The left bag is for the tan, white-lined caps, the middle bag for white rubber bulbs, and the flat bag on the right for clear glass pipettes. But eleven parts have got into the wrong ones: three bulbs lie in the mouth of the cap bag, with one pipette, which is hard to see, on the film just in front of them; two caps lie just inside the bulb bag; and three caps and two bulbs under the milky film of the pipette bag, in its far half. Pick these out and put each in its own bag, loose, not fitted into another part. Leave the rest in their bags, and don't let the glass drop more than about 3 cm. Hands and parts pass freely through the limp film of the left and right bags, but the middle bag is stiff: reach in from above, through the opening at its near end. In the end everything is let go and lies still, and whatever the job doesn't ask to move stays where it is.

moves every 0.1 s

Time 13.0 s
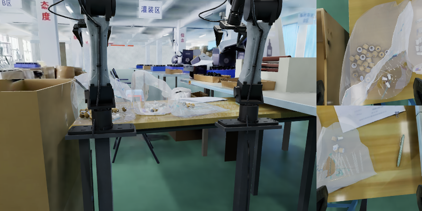C511 R579478509494588548599497517098 L432480486495590544599499514098

L505508493498503502460
L510516485497505503460
L518536476491510505460
L522547470487514506475
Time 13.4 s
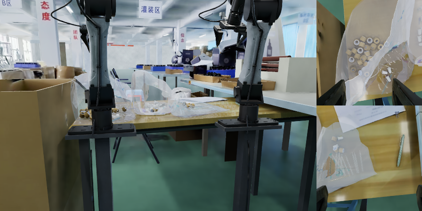C511 R579478509494588548599497517098 L436488481496593537600501509046

L524558469485518506483
L522563471483519505495
L522564471483519504500
L523562471484520504500
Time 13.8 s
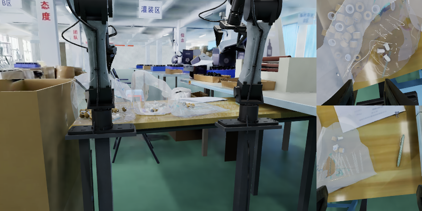C511 R579478509494588548599497517098 L445510471500599517599502488035

L523558471485520502500
L522554471486519501500
L517548478489515500500
L513545484490511499500
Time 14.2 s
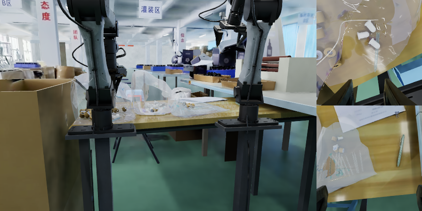C511 R579478509494588548599497517098 L452529462502600500595499470035

L507534492495506499500
L504525497497504499500
L501513500
L500505500500502500500
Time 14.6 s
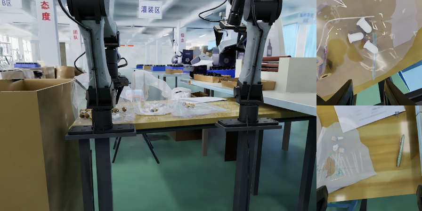C511 R579478509494588548599497517098 L453536462502600498594498467035

L501502498
L501502495
L501502493497501500500
L501502493497501500500
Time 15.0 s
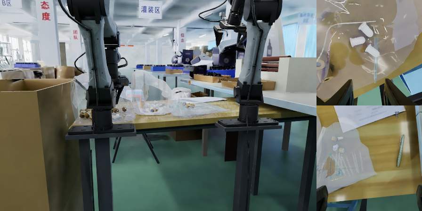C511 R579478509494588548599497517098 L453536463502600500594498467035

L501502492497501500500
L501501492497501500500
L501501492496501500500
L501501492496501500500
L501501493497501500500
L501501492497501500500
L501501492496501500500
L501501492496501500500
L501501492497501500500
L501501492497501500500
L501501492496501500500
L501501492497501500500
L501501492497501500500
L501501493497501500500
L501501493497501500500
L501501492497501500500
L501501492496501500500
L501501492496501500500
L501500492496501500500
L501500492497501500500
L501500492497501500500
L501501492496501500500
L501501492496501500500
L501501492496501500500
L501501492496501500500
L501500492496501500500
L500500492497501500500
L500500493
L500500494
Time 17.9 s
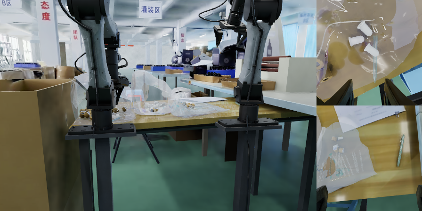C511 R579478509494588548599497517098 L453537462502600499594498467035

L500500494
L500500494
L500500494
L500500495
L500500496
L500500498
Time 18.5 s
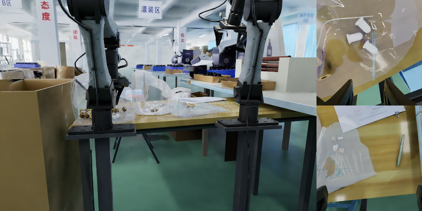C511 R579478509494588548599497517098 L453537461502600497594498466035

hold
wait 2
L503511498500500500492
L507522497500500500492
L507529498500499500495
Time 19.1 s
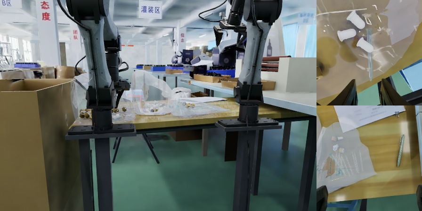C511 R579478509494588548599497517098 L454541458502600494593496464028

L505529505502498500500
L502526511504497500500
L501523512505497500500
L501519513505497500500
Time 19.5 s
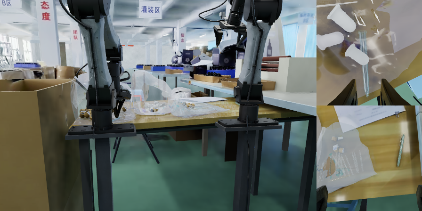C511 R579478509494588548599497517098 L455549457502600493593496465028

L501515512505497500500
L501510511504498500500
L500505510504498500500
L500502509503498500500
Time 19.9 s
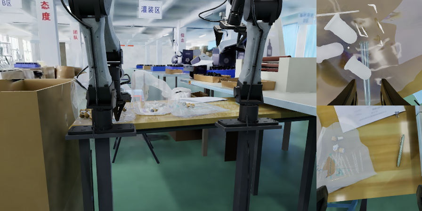C511 R579478509494588548599497517098 L455552459502600495594497465028

L500501507503498500500
L500501505
L500501505
L500501504
L500501504
L500501504
L500501505
